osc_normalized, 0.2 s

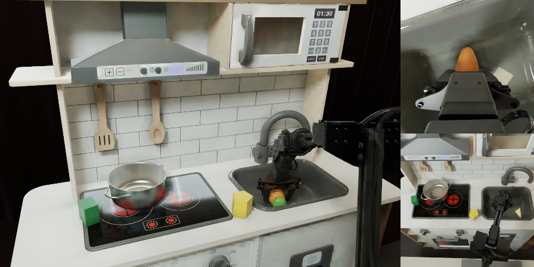R 358 -131 -33, 24 -9 -97, -36 -93 0, 37. Camera -182 318 407, 84 -39 -39, -41 -91 2

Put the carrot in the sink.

[0.000, 0.000, -0.005, 0.003, -0.016, -0.002, -1.00]
